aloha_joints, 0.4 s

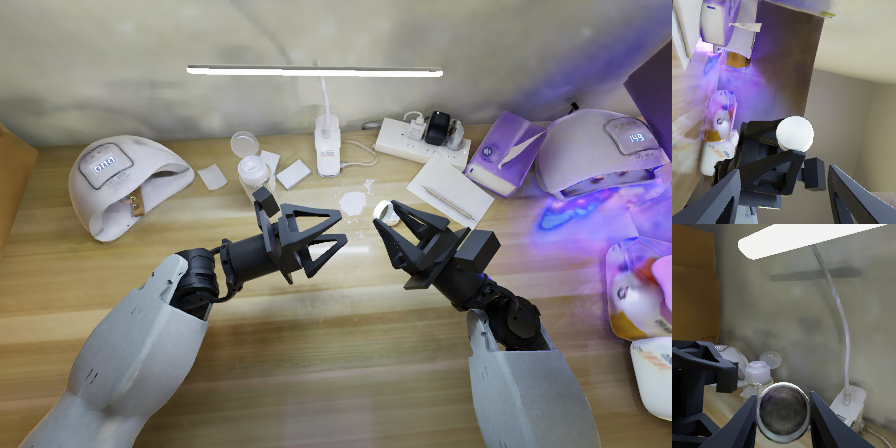R joints 18 -14 -2 101 -25 16 50, 479 -163 173, 65 72 25, 75 -67 0, 32. L joints -3 13 -25 -95 116 49 -4, 469 -91 153, 29 -95 9, 19 15 97, 54. Camera 309 -84 559, 38 -1 -92, -3 -100 1
[-0.048, 0.228, -0.435, -1.657, 2.029, 0.851, -0.074, 0.60, 0.315, -0.244, -0.036, 1.768, -0.434, 0.282, 0.867, 0.36]

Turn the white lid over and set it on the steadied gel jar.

[0.010, 0.273, -0.524, -1.622, 2.087, 0.802, -0.001, 0.61, 0.319, -0.228, -0.035, 1.761, -0.454, 0.313, 0.879, 0.28]
